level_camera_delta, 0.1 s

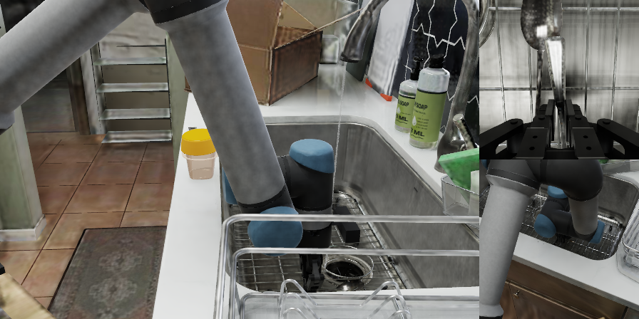R 137 597 727, 4 100 -3, 6 -3 -100, 9. Camera 648, 0 40 92, 100 0 0

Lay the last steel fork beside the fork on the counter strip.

R501495499483505495491
